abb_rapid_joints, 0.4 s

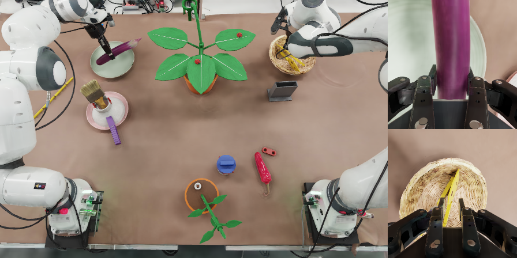R joints 0 27 12 -107 -32 146 -24, 690 -419 133, 29 -17 -94, 82 -47 34, 24. L joints -5 53 5 -66 -21 100 68, 666 437 76, -33 -30 -90, -81 -41 43, 35. Camera -84 17 1053, 35 1 -94, 0 -100 -1
T_ROB_R: MoveAbsJ [-0.4,27.3,11.6,-107.4,-32.2,145.8,-24.4], vmax, fine, tool0;
T_ROB_R: g_MoveTo 23.9;
T_ROB_L: MoveAbsJ [-5.1,53.3,4.7,-65.8,-21.2,99.5,68.4], vmax, fine, tool0;
T_ROB_L: g_MoveTo 35.1;

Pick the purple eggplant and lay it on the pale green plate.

T_ROB_R: g_MoveTo 23.4;
T_ROB_L: MoveAbsJ [-4.4,53.5,4.8,-68.1,-21.7,101.9,69.3], vmax, fine, tool0;
T_ROB_L: g_MoveTo 0.3;
